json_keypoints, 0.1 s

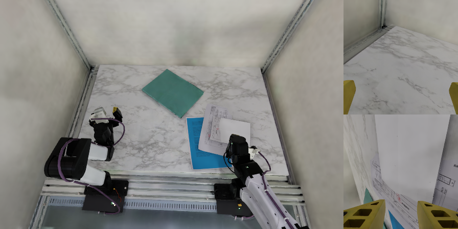R 233 -301 67, 75 -13 -65, -64 12 -76, 32. L 349 351 112, 94 30 -16, 33 -93 16, 93. Camera -87 -11 920, 47 2 -88, 4 -100 -1
{"right": {"points": [143.0, -284.8, 145.7, 249.3, -303.9, 87.2, 215.9, -297.7, 47.7]}, "left": {"points": [236.8, 314.8, 131.7, 368.1, 298.6, 121.4, 330.9, 403.7, 103.1]}}

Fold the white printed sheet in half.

{"right": {"points": [134.7, -282.5, 171.1, 243.1, -304.1, 107.4, 178.0, -291.1, 51.4]}, "left": {"points": [236.8, 314.8, 131.7, 368.1, 298.6, 121.5, 331.0, 403.7, 103.2]}}
